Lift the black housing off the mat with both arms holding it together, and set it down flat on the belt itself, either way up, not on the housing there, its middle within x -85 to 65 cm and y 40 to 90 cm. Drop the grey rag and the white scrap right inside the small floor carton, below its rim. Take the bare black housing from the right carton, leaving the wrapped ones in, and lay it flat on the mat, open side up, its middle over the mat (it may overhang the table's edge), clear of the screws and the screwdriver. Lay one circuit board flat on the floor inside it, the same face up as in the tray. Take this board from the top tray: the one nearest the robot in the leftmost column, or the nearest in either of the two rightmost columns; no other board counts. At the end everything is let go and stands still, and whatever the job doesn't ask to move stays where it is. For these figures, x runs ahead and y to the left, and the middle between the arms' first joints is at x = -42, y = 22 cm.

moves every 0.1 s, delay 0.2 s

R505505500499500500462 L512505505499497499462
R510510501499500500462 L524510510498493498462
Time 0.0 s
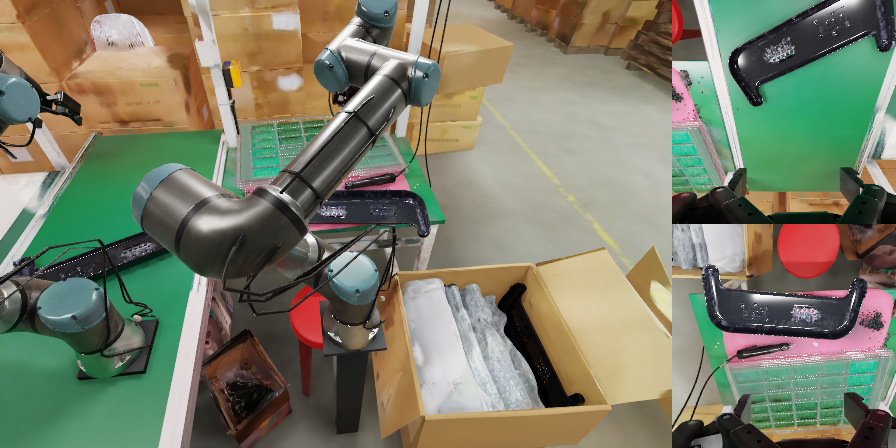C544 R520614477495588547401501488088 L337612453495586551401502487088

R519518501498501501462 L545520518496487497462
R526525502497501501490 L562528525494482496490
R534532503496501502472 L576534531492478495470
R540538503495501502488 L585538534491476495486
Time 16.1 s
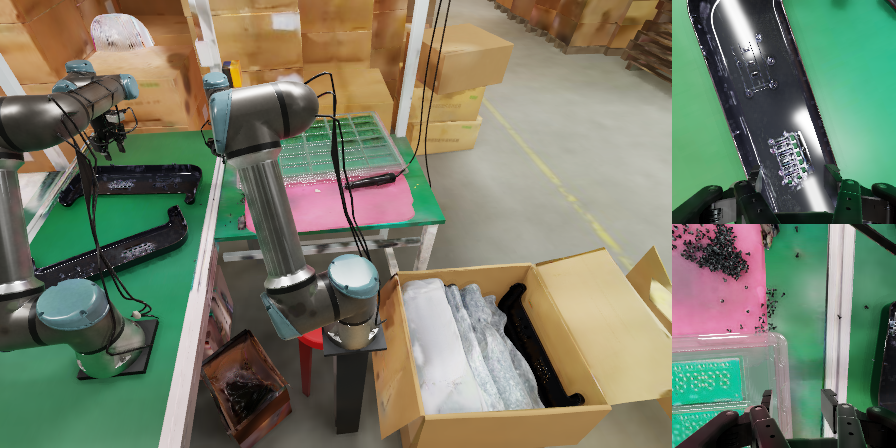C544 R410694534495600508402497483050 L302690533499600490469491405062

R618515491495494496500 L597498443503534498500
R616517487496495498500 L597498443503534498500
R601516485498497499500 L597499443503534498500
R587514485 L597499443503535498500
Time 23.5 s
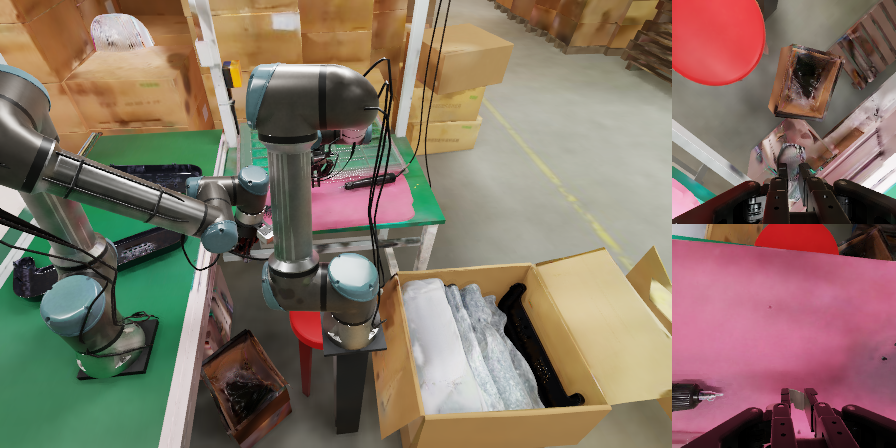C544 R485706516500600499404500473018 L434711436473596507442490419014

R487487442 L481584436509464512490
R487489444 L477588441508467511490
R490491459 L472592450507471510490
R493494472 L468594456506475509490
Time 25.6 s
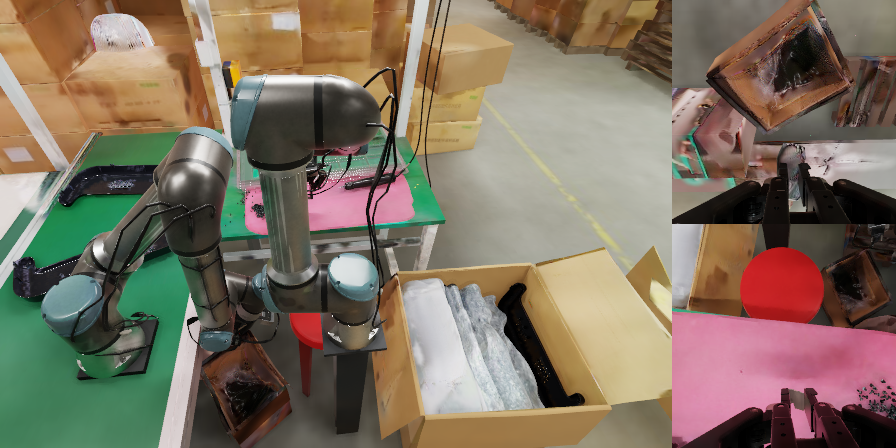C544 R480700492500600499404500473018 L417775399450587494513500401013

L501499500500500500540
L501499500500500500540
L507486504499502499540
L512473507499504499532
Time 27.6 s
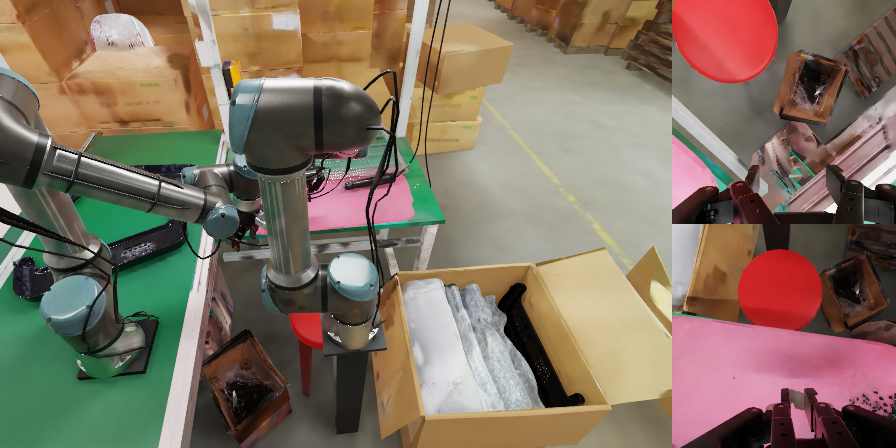C544 R477700486499600500405499468018 L433705445481598503446492416066

R456512406502475507490 L481473601497464474500
R454518405501477507490 L480477600496461474500
R453527407501480506490 L480480603496460475500
R452534409501483505490 L480481607496459475500
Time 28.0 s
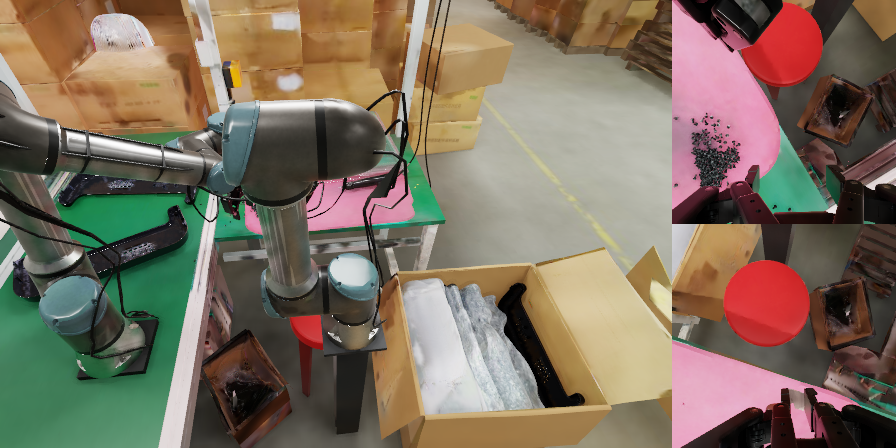C544 R468701466493600500414494450018 L429696470502600499465500406066

R452542412501486504490 L481484613496463478500
R452547414501489503490 L482486617497467480500
R452551416501491502490 L485490619498475485500
R452554417500492502490 L487493619498481489500
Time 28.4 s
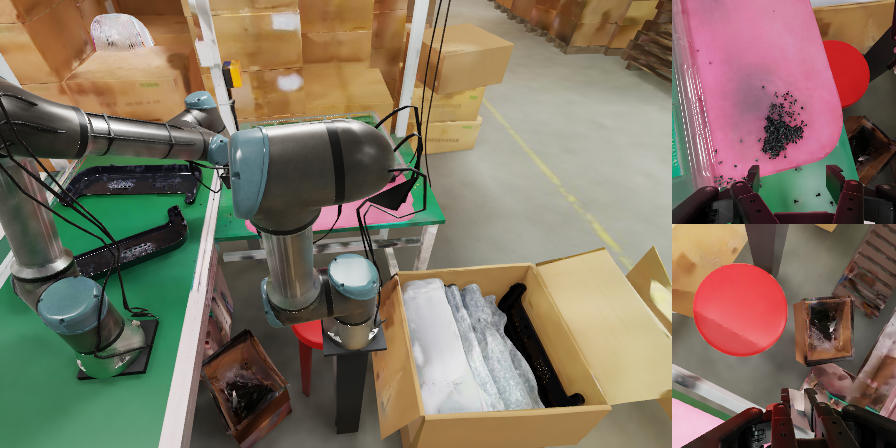C544 R457709444489599500423491437018 L425691495523597500498501400066

R453557419500492502490 L490496605499488493500
R454561421500492502490 L492499591499493496500
R458568427500493502490 L495501563499496498500
R461575432500493502490 L497502540
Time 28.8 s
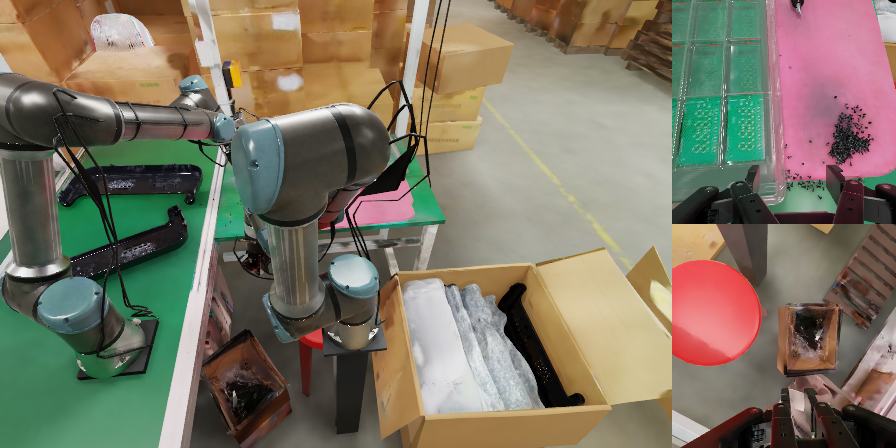C544 R445722424487599500428490432018 L421688523532594504515499401066

R466584443500494502490 L498503522
R471591451500494501490 L499503511
R476598462500495501490 L500503505
R480602471500495501490 L500502502
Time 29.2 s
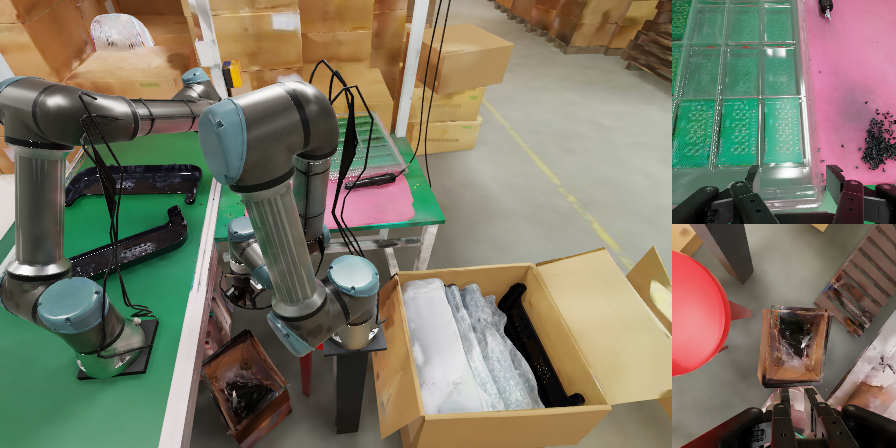C544 R435739408485599499432489428018 L420688535534594504518498402066

R483606477500496501490
R486607480500496501490
R487608482500496501490 L500500498
R487609482500496501490 L500500498
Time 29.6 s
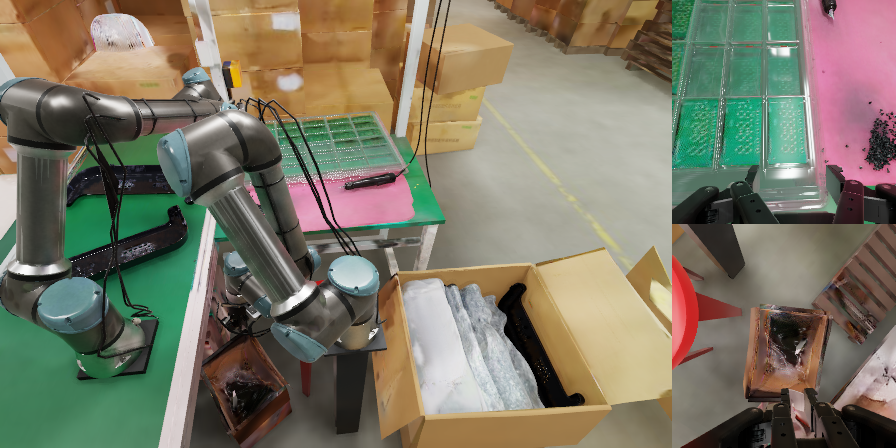C544 R429763401485599498435488425018 L420688536534594504518498402066

R487608483500496501490 L500500498
R487607484501496501490
R489594486501497501490
R491582487
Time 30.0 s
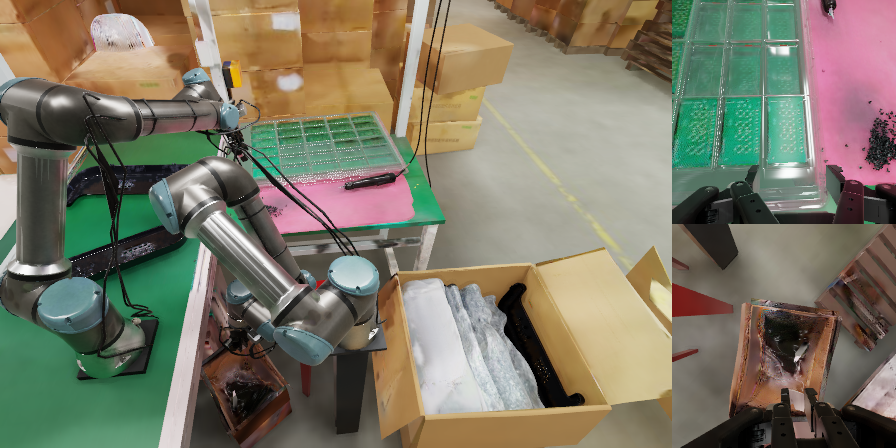C544 R426789397484599498438488423018 L420689536534594504518498402066

R494558491
R496537494
R498520496
R499510498
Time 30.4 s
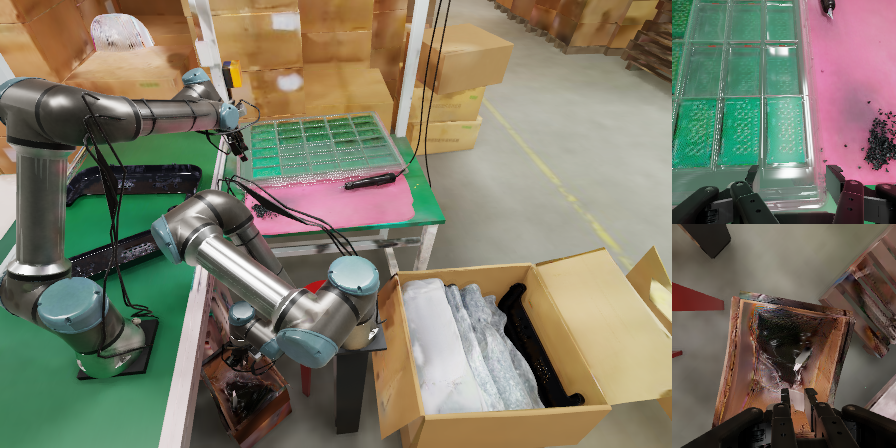C544 R423807395483599498439488421018 L420689536534594504518498402066

R500505499
R500503499
hold
hold
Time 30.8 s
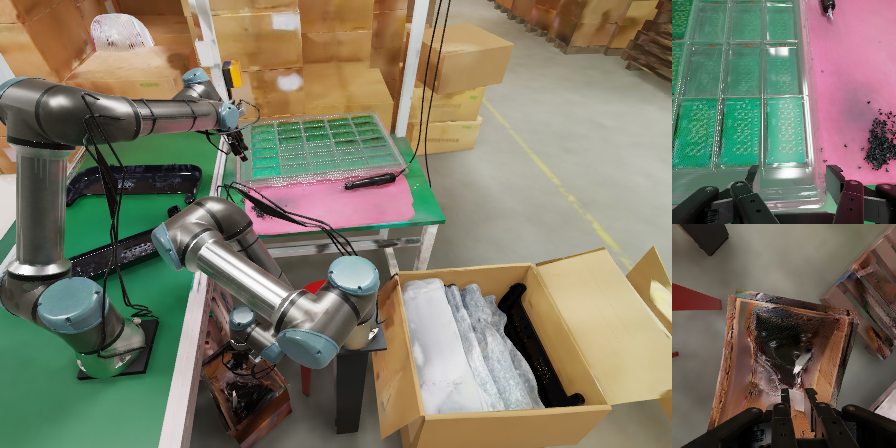C544 R423812394483599498440488421018 L420689536534594504518498402066

hold
hold
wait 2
R500499500500499500517
R500499500500499500517
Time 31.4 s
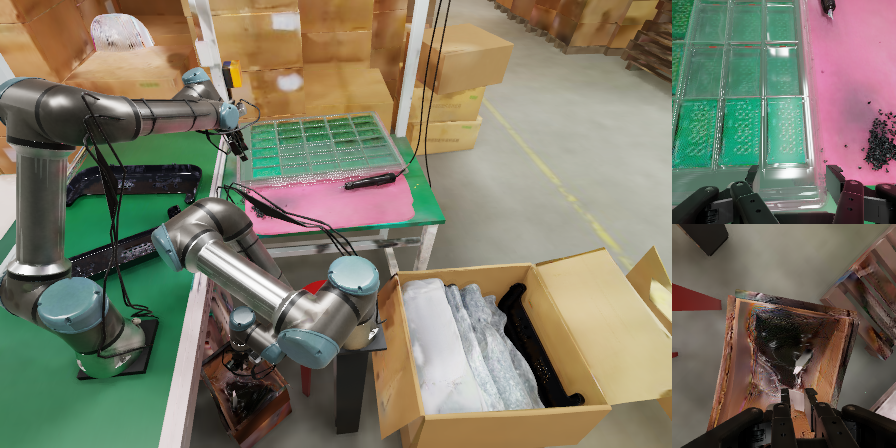C544 R423813393483599498440488421018 L420688536534594504518498402066

R500498500500499500517
R500498500500500500517
R503480503499500500516
R505463506
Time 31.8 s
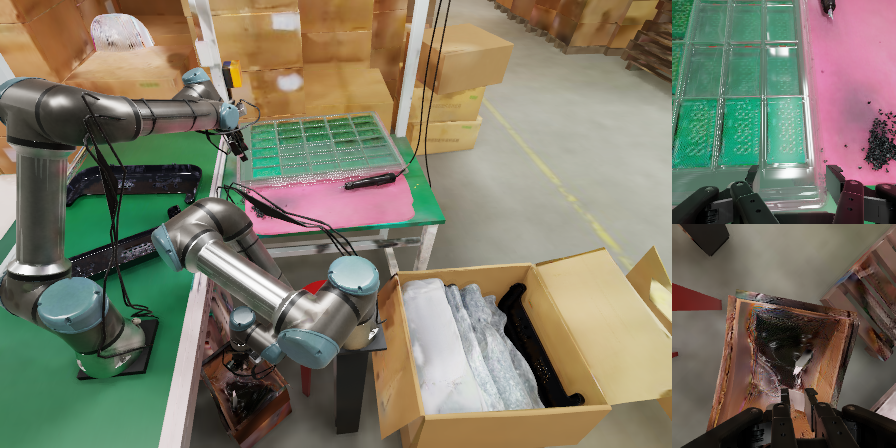C544 R423813393483599498440488421026 L420688536534594504518498402066

R510431510
R513405513
R516385515
R519372516
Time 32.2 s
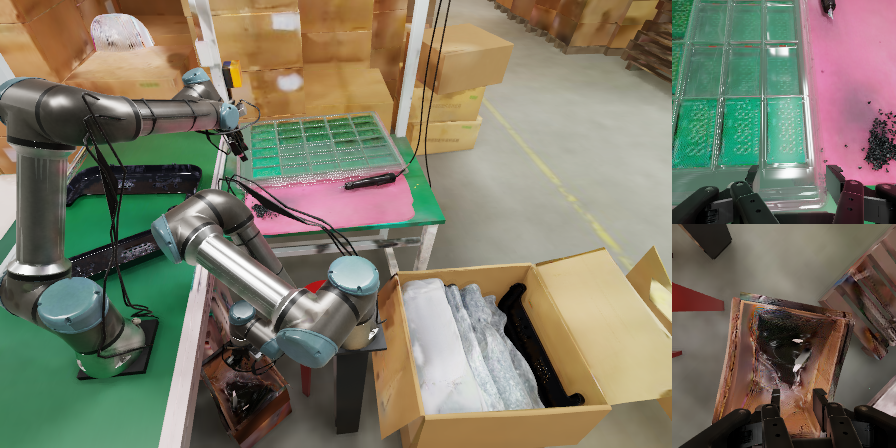C544 R424804395483599497440488421034 L420689536534594504518498402066

R521366517
R522363517
R527365524
R531368530
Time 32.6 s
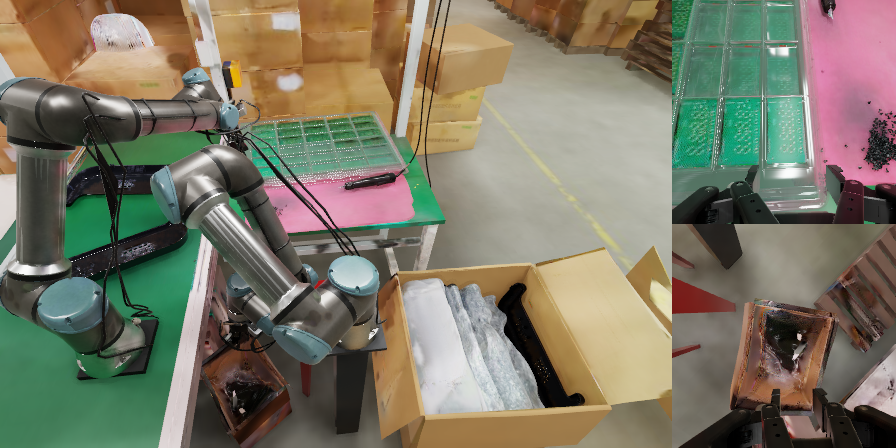C544 R427775399483599497440488421034 L420689536534594504518498402066

R540378545501501500500
R547387558
R555400573501502499500
R560410585501503499500
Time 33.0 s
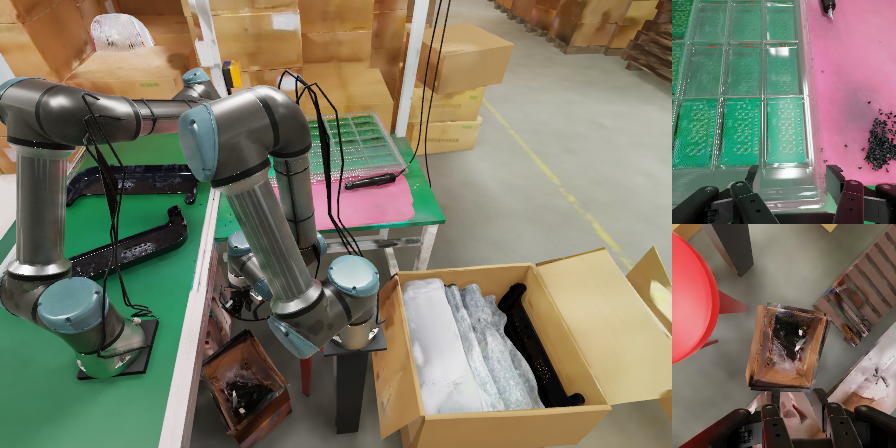C544 R432746406483599497440488421034 L420689536534594504518498402066

R564418593500503498500
R568423597500503498500
R579430594500504498500
R589436589501505497500
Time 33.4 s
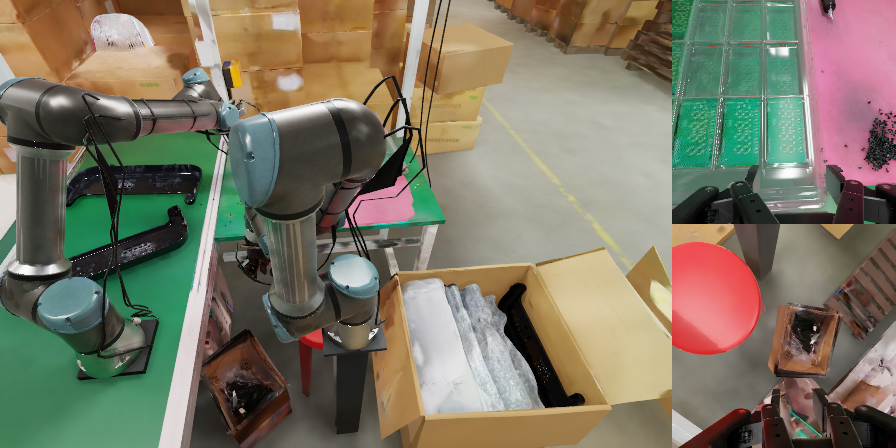C544 R447720427484599498438489422034 L420689536534594504518498402066

R605448575501506496500
R618458563502507495500
R629471548502508495500
R636481536502508494500
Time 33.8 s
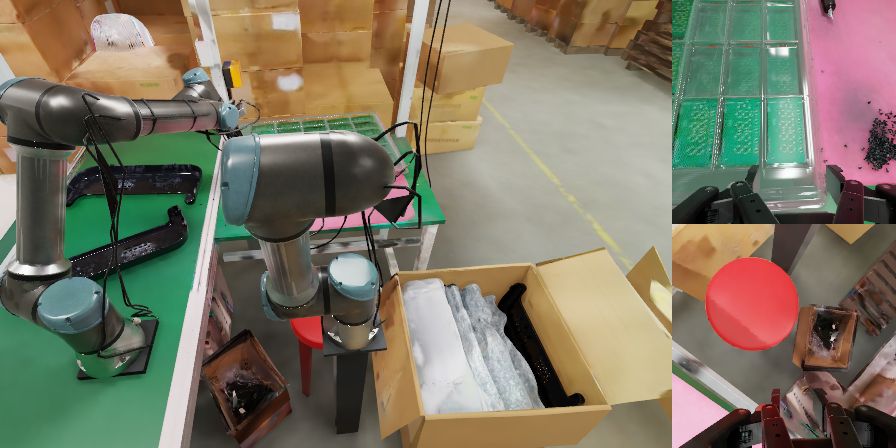C544 R463706447486599499436490424034 L420689536534594504518498402066

R640488527501509494500
R642493521501509494500
R643498516501510493500
R644502511502511493500
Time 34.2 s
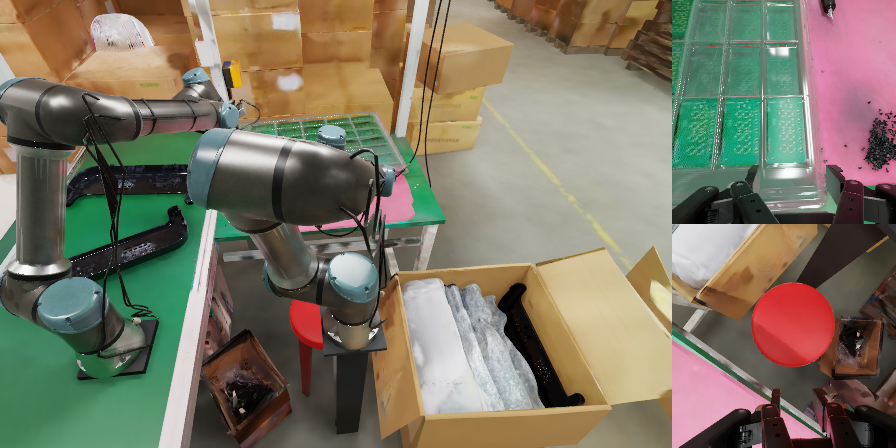C544 R498700460491600502430495429034 L420689536534594504518498402066

R644509505502512492500
R644514500502513492500
R643521493502514491500
R642526487502515490500
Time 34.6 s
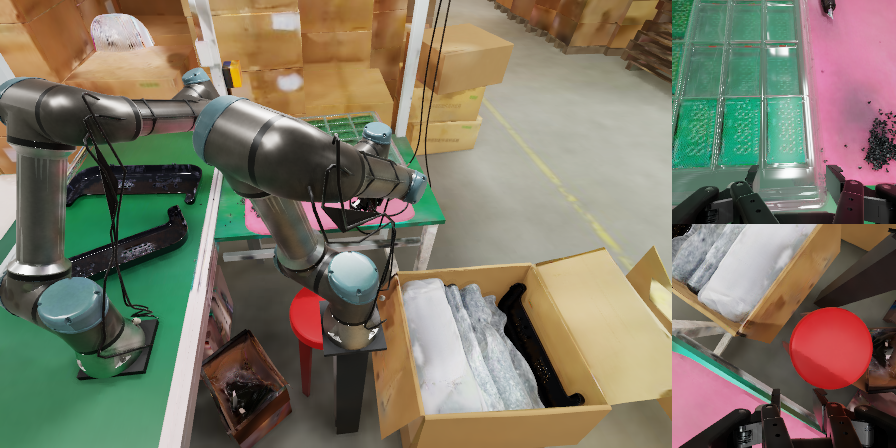C544 R532700464497600504424500435034 L420689536534594504518498402066

R640533480502516489500
R638539474502517489500
R635545468503517488500 L508505502500500504500
R632550463503518488500 L515511503499500509500
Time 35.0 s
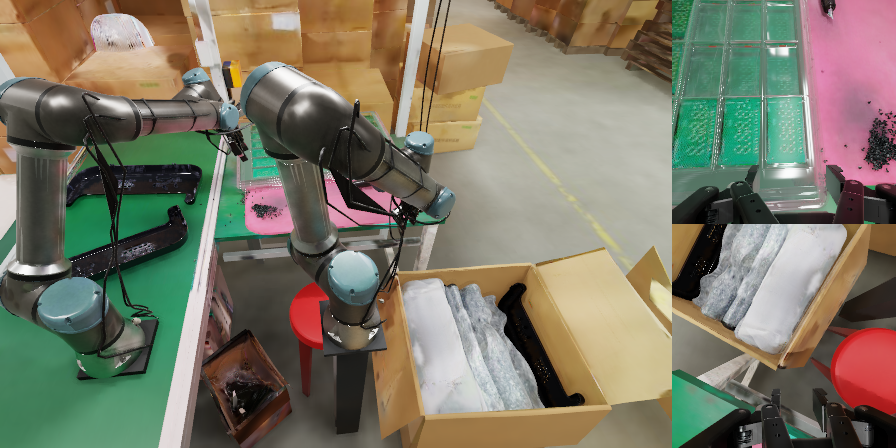C544 R566706463505600506417507445034 L420689536534594504518498402066

R629554458503518488500 L524517505499500514500
R626557455503519488500 L530522506498500518500
R625559453503519488500 L533525507498500520500
R624560452503519487500 L535526507497500522500
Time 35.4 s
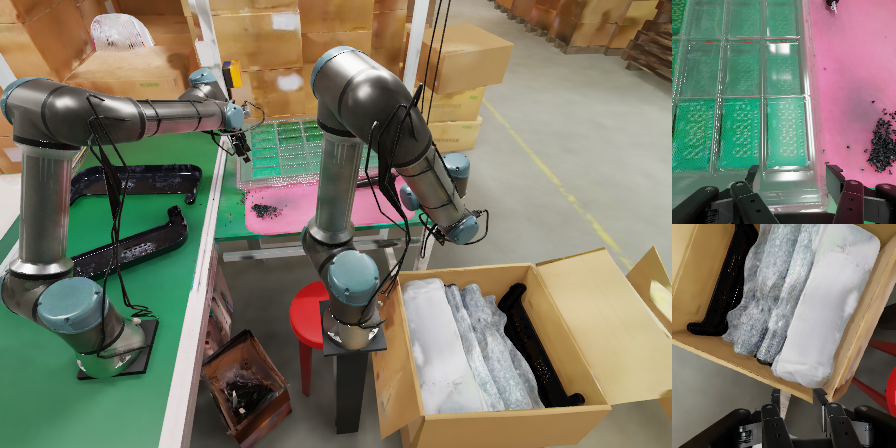C544 R598717455516599507411517458034 L423691537528596504518499402066

R624560452503519487500 L535525507497500521500
R623561452503519487500 L534524507498500521500
R623561452503520487500 L526518505498500515500
R622561452503520487500 L518512504499500511500
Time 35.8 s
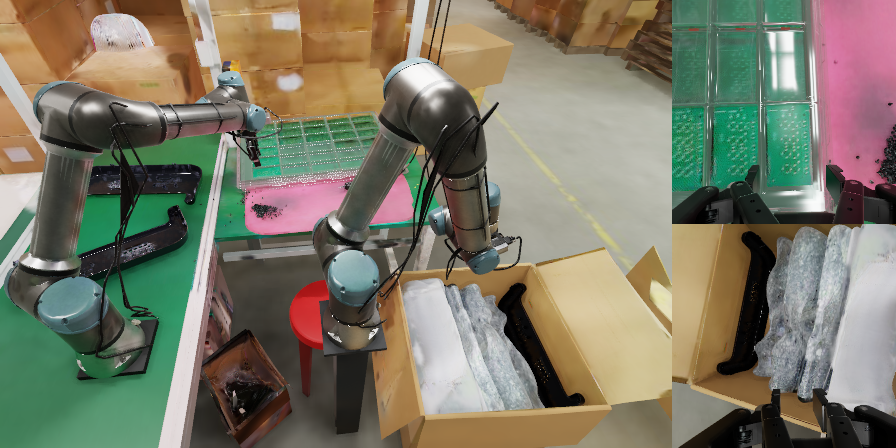C544 R628731445527596506408528473034 L431697538511599501518499402066

R608555457503518489500 L510507502500500506500
R595549462502515490500 L505504501500500503500
R566535473502511493500 L503502500
R542523482501507496500 L502501500
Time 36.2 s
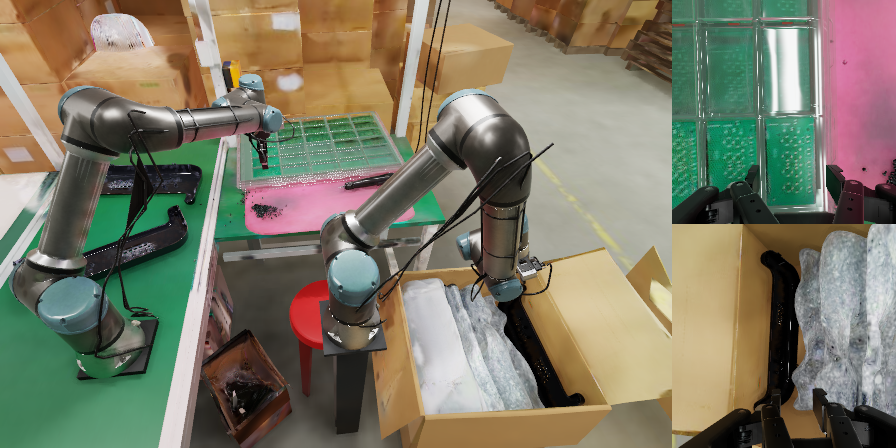C544 R657745435537593504408538488034 L436700539501600500518500402066

R523514490501504498500
R512508495
R506504497
R503503499
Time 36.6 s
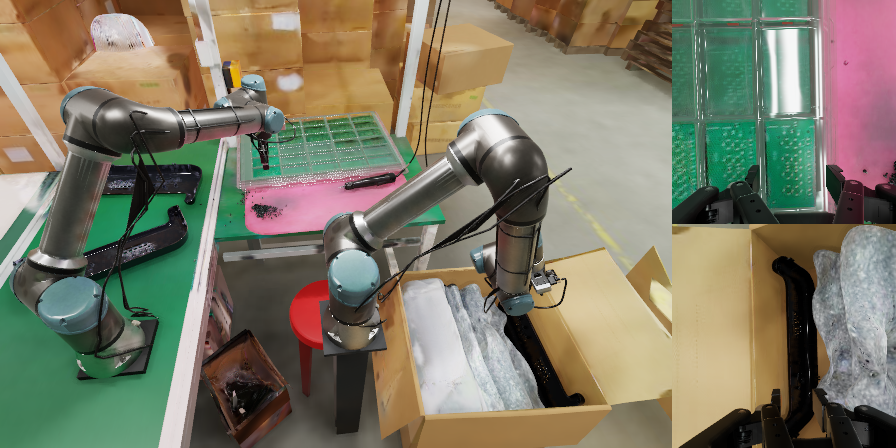C544 R669751430542591502409542495034 L436700540500600500518500402066

R502502499
hold
hold
hold
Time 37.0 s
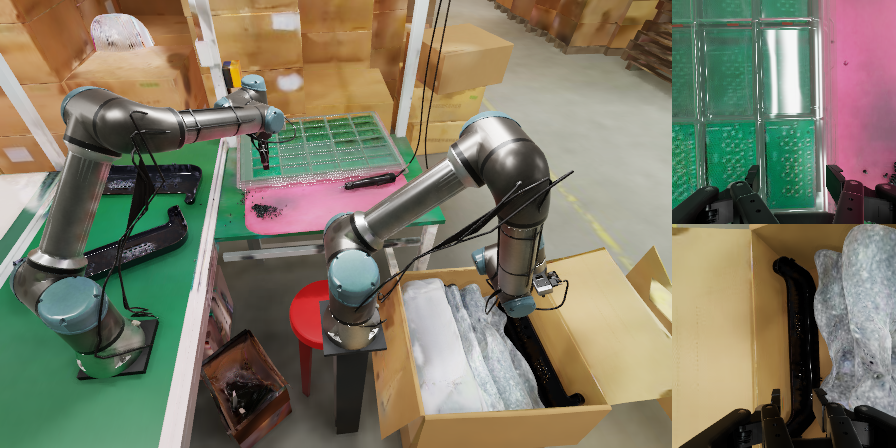C544 R671752429542591502409542496034 L436700540500600500518500402066

hold
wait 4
R504511499500500499486
R509524498500499497486
R517544496500499495486
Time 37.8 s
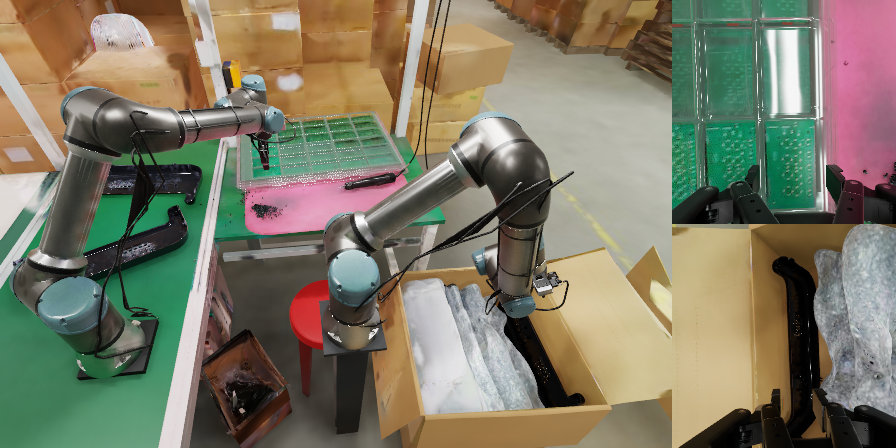C544 R671752429542591502409542496034 L436701540500600500518500402066

R524561494500499493490
R529574493500499492493
R532582492500499491500 L500499500
R533586492500499491500
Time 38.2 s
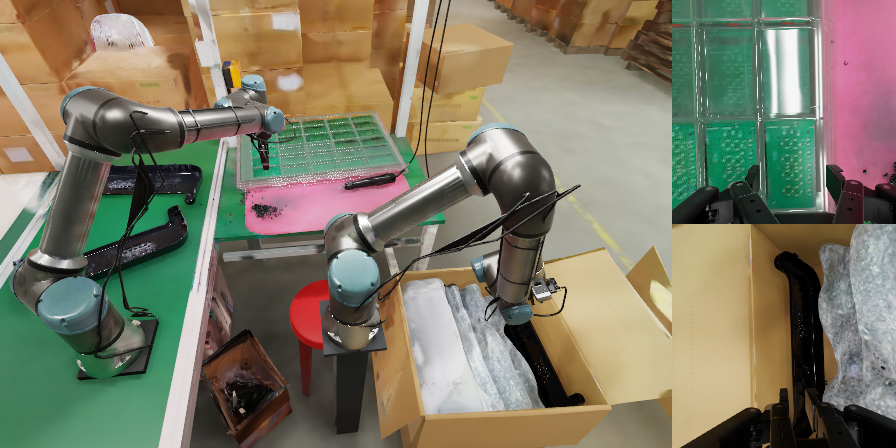C544 R674761429545589502411545495020 L436701540500600500518500402066

R533588492500499492500
R533589492501499493500 L500499500
R533589493501499494500
R533589494501500495500 L499508500
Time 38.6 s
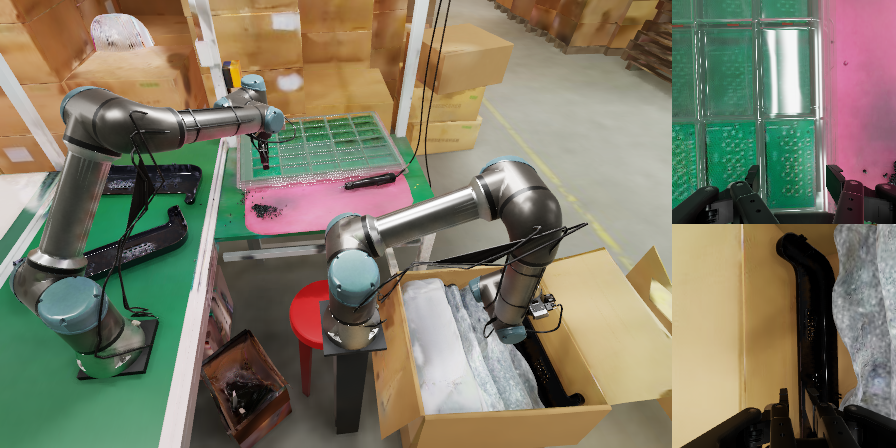C544 R682781427551586503414551495020 L436700540500600500518500402066

R533589495500500496500 L499518500500499500500
R530580497 L498526500
R527571498 L498533499
R518551498 L498528499
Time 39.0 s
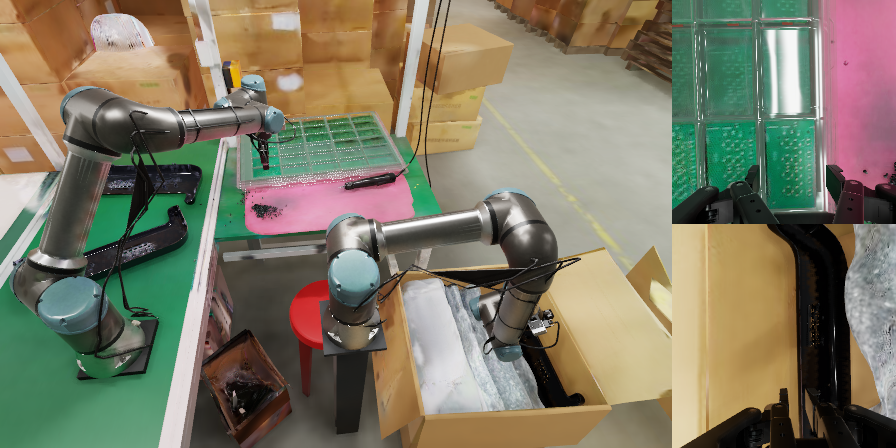C544 R690802426555583504417555495020 L436701540500600500518500402066

R511533498 L499520499
R506519499 L499513500
R503510499 L499508500
R501506499 L499505500
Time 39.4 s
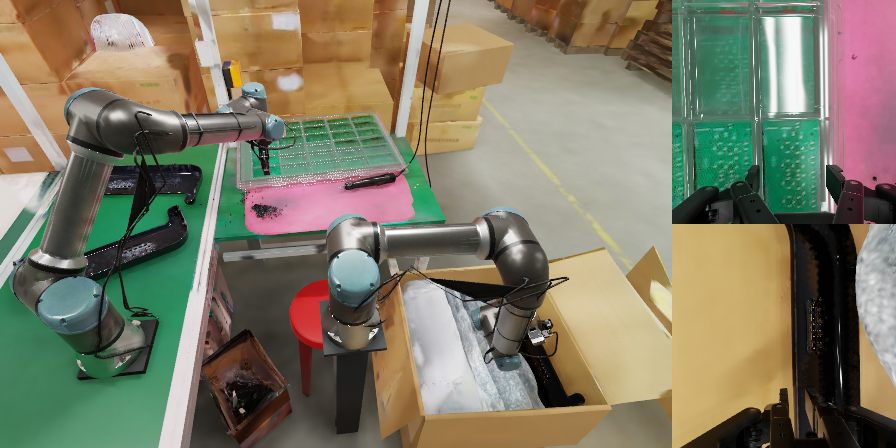C544 R695815426556583504417556494020 L436707539500600500519500402066

R500504499 L500503500
R500502499
hold
hold
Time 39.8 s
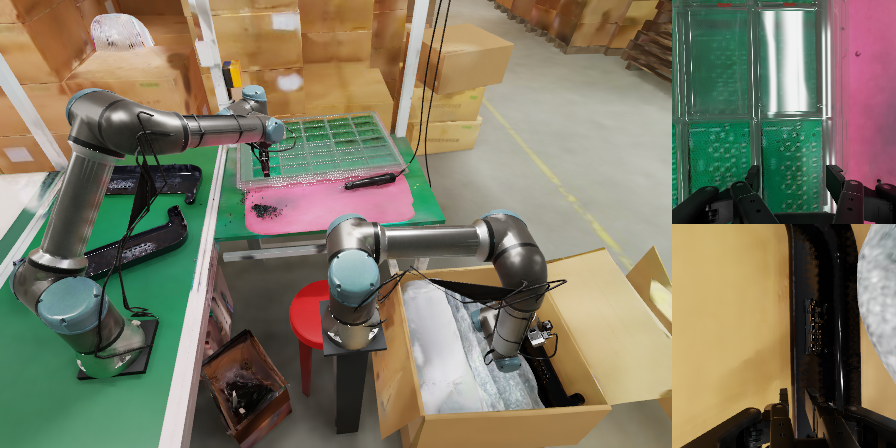C544 R696817426556583504417556494020 L436709539500600500519500402066

L500498500
L500498500
L500498500
L500498500
L501498500
L501498500
L501498501
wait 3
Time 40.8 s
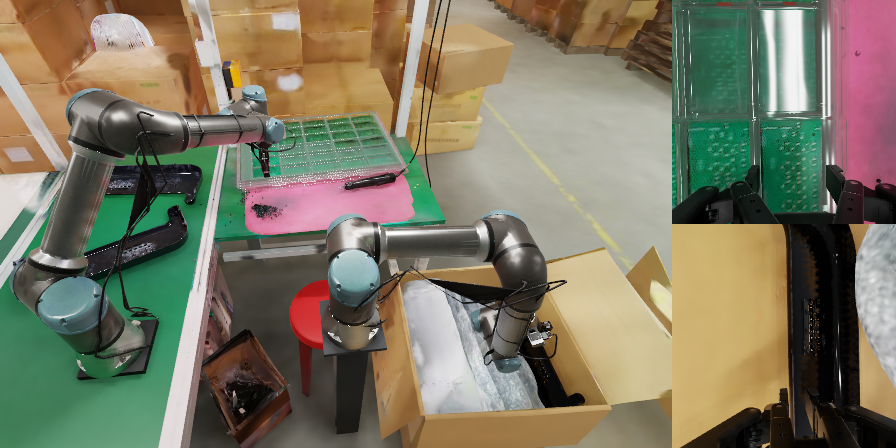C544 R696817425556583503417556494020 L436709539500600500519500402066

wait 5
R504507500
R508513501501500500500
R512520501 L500501499
R512527501 L500502499
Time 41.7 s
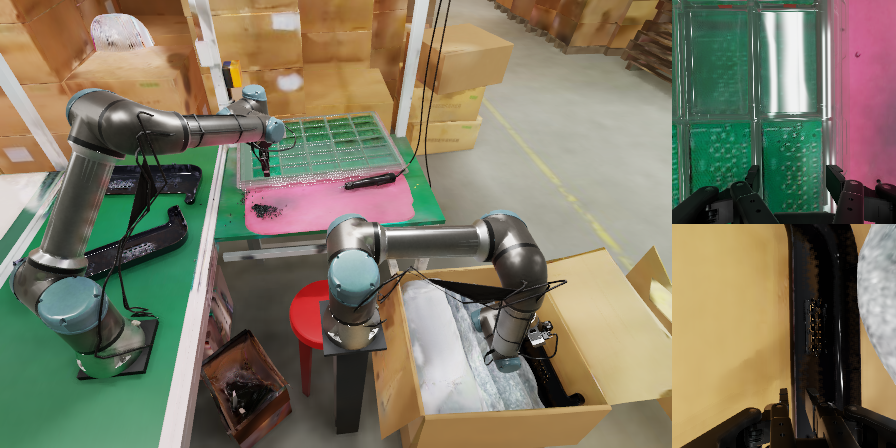C544 R697817425556583503418556494020 L436709539500600500519500402066

R512526500 L500504499
R510523500 L499505499
R508520500 L499505500
R507518500 L499504500
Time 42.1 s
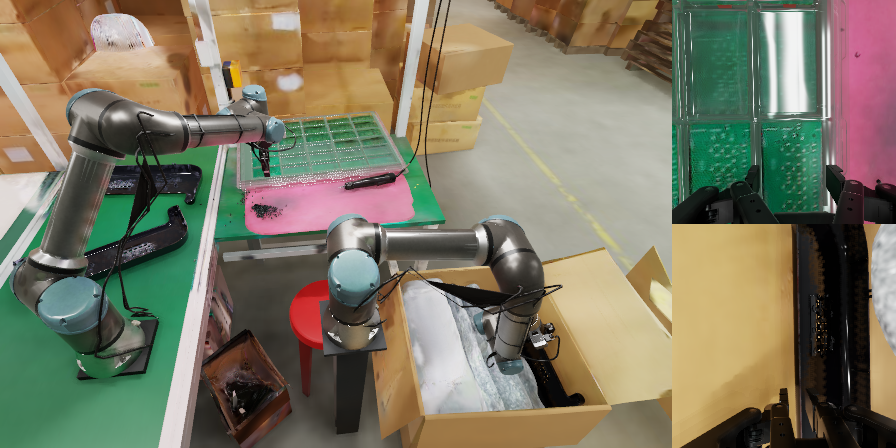C544 R700821426556582504418557495020 L436709539500600500519500402066

R504514500 L500503500
R502511500 L500502500
R500508499
R498506499
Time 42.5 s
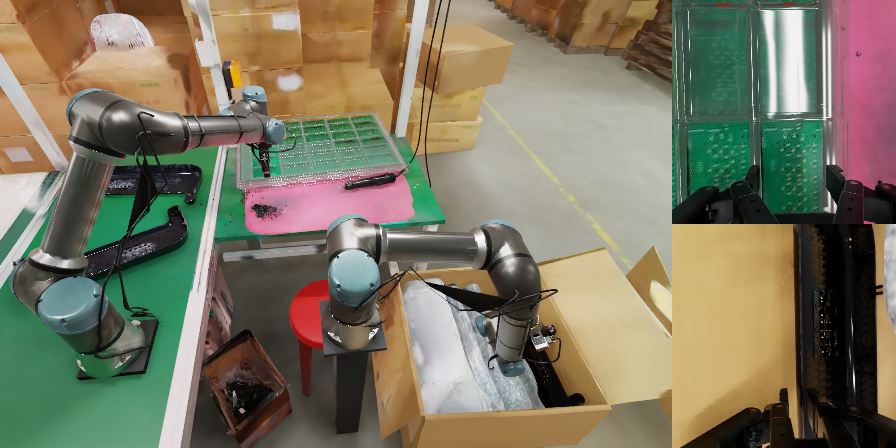C544 R702825426556582504418557495020 L436710539500600500519500402066

R498505499
R498504499
R498503499
R498503500
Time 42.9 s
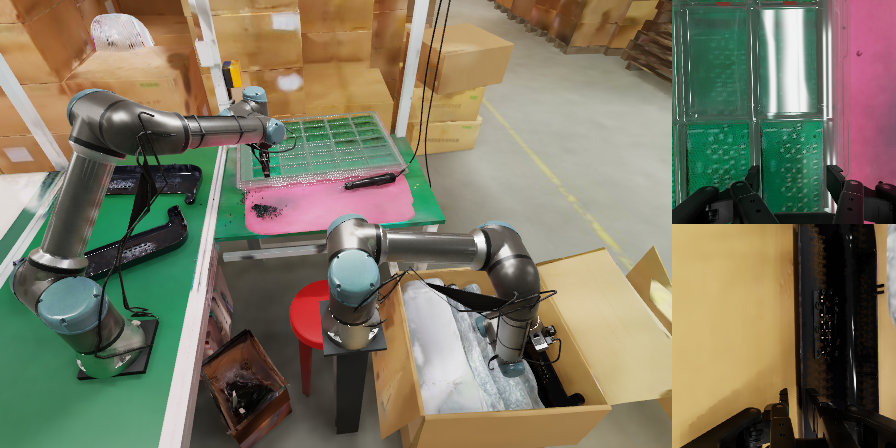C544 R703826426556583504418556495020 L436710539500600500519500402066

R498502500
hold
hold
hold
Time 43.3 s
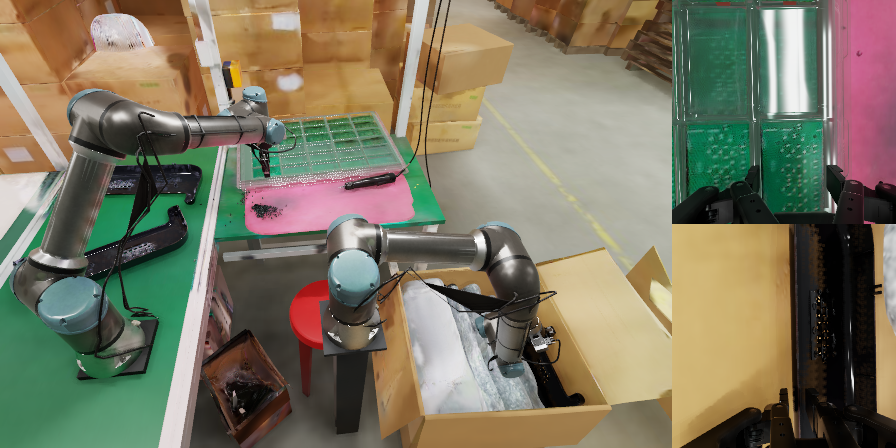C544 R702826426556583504417556495020 L436710539500600500519500402066

R501499500500500500480 L499500500500499500460
R501498500500500500480 L499500500500499500460
R501498500500500500480 L499500500500499500460
R501498500
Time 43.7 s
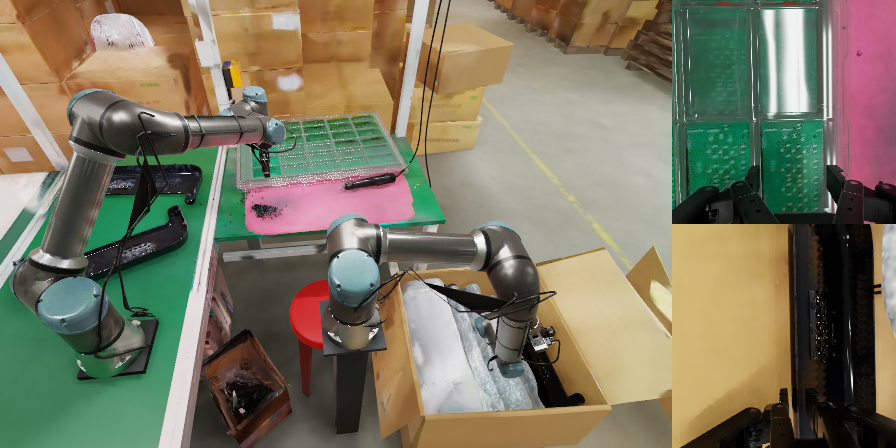C544 R702827426556583504417556495020 L436710539500600500519500402066

R501498500500500500489 L500500501500500500460
R501498500500500500493 L500499501500500500460
R501498500500500500494 L500499501500500500460
R502498500500500500494
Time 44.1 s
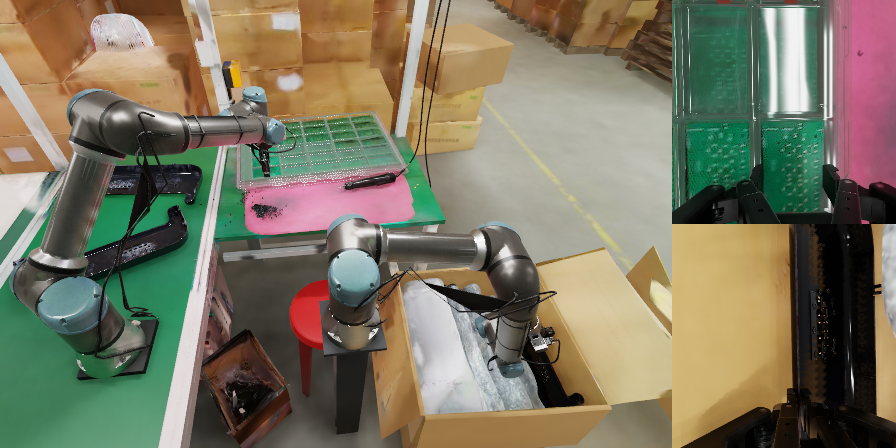C544 R702827426556583504417556495007 L436710539500600500520500402059

R502498500
R502498500
R502499500
hold
hold
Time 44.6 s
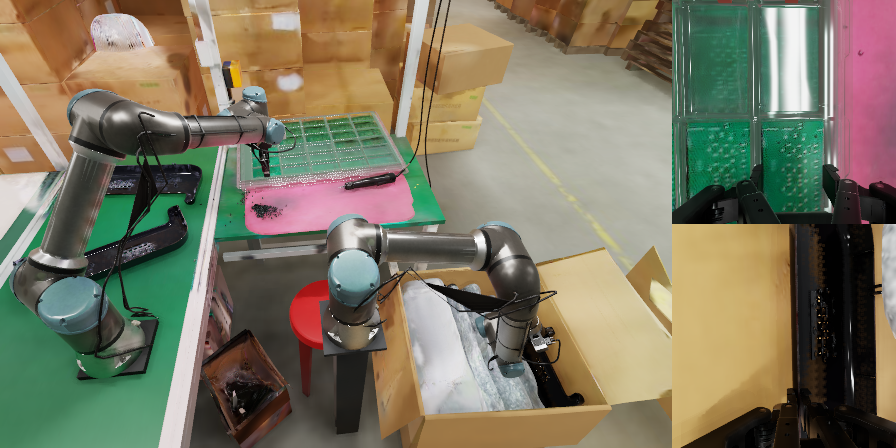C544 R702826426555583504417556495007 L436710539500600500520500402059

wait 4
R500493500 L500497500
R500486500 L500494500
R499468500500500496493 L500486500
R499451500500500492493 L500479500
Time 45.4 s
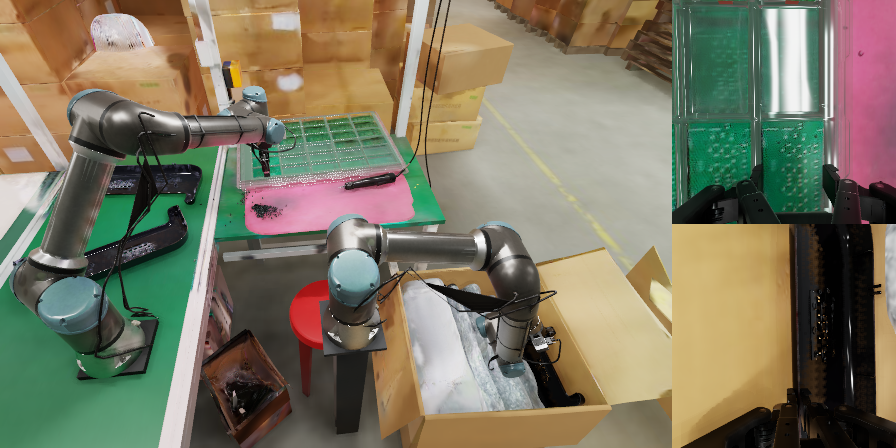C544 R703826426556583504417556495007 L436710540500600500520500402059

R498428500501500490493 L500469500
R496410500501500489493 L500463500
R495397500500500492493 L500460500
R494388500500500495493 L500460500
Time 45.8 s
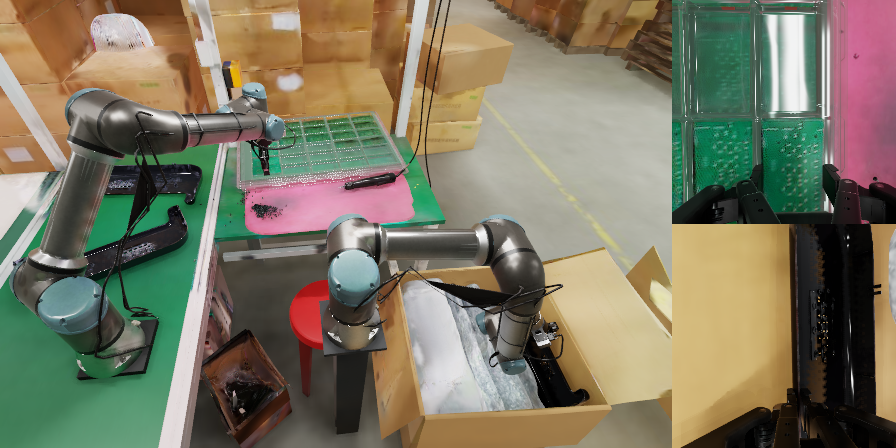C544 R703815426560580504420560495007 L436706539500600500520500402059

R493384500 L500469500
R493381499 L500478500
R492381499 L500486500
R492381500 L500492500
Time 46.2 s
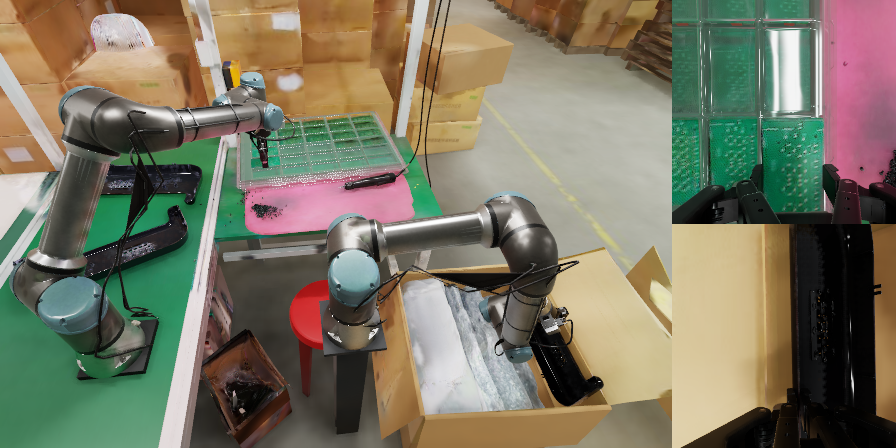C544 R702789426564576505424564495007 L436698539500600500520500402059

R491381501500498503493 L501495500
R491381502499497505493 L500498500
R490381504499494510493
R489382505498492513493
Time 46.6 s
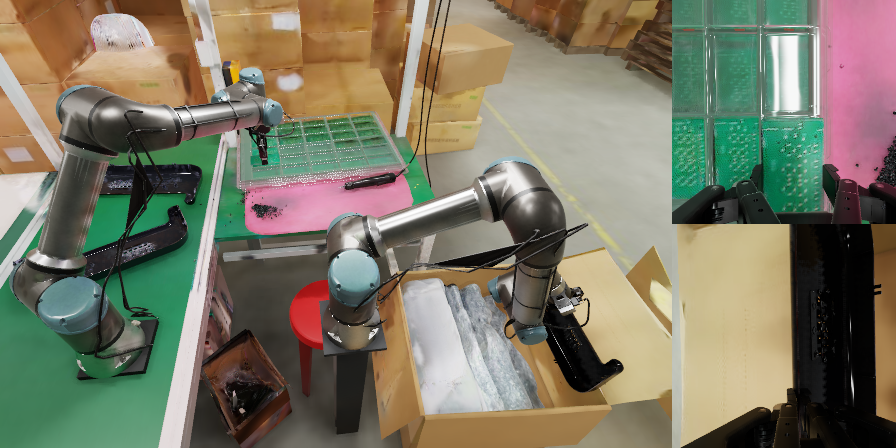C544 R701760426564577505424564495007 L436695539500600500520500402059

R482383509497489517493 L500502500
R476385513496487520493 L500503500
R460392520494484522493 L500503500
R446399526492480524493 L500503500
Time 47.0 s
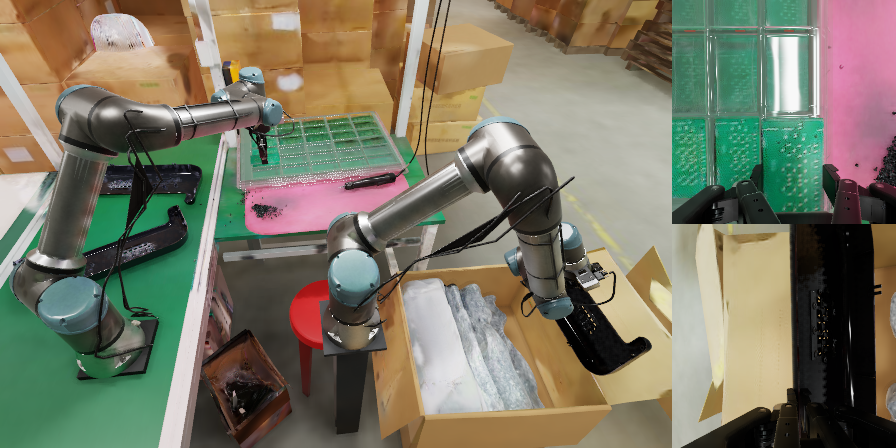C544 R699732427556583507418556489007 L436694540500600500520500402059

R430411533490477525493 L500502500
R417422538489474526493
R407434542488473526493
R401441544487471525493
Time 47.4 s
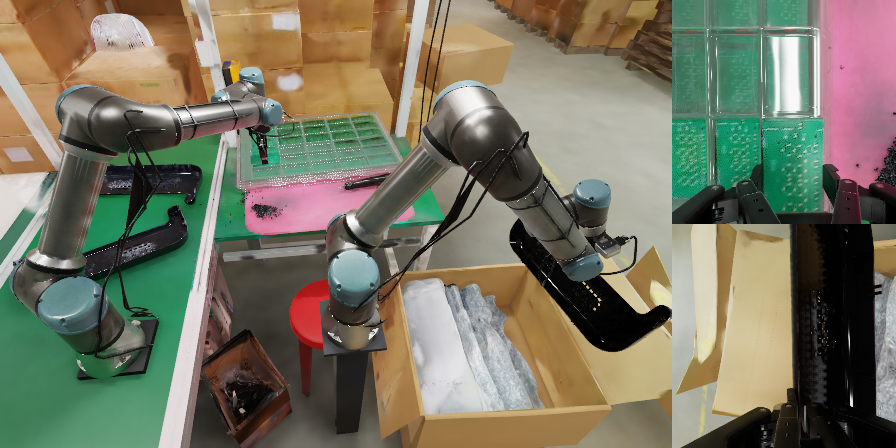C544 R688707432538592509412539473007 L436695540500600500520500402059

R397449545486471524493
R394455546486471523493
R392463546485471522493
R391469547484471520493
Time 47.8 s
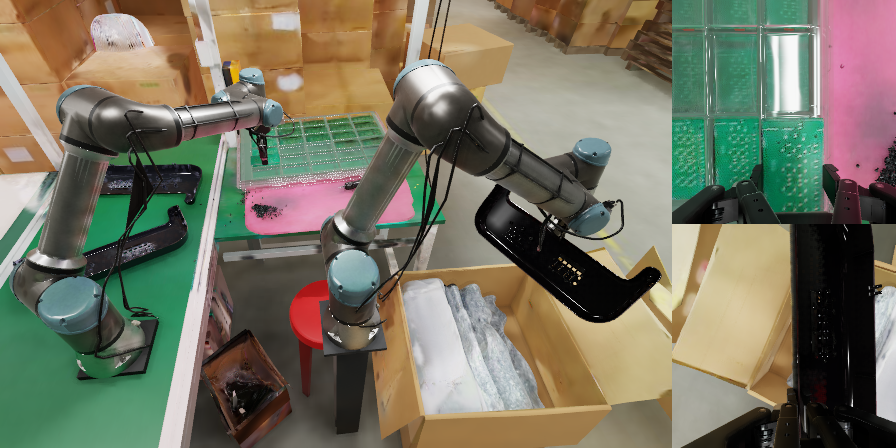C544 R666693442516599505415516450007 L436695539500600500520500402059

R390477547484471518494
R390482547483471517494
R389490547483471514494
R389496547483472513494
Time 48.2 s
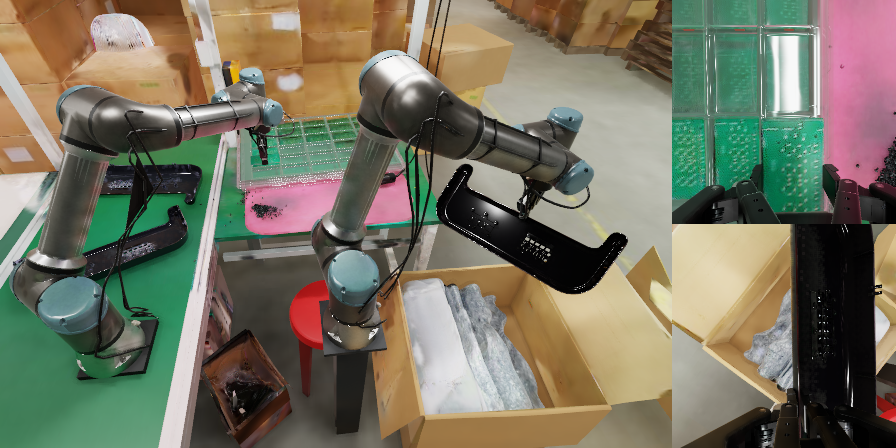C544 R640685454499600493429495430007 L436695540500600500520500402059

R390503547483472510493
R389509546482473509494
R390512546482473508494
R390514546482473507494
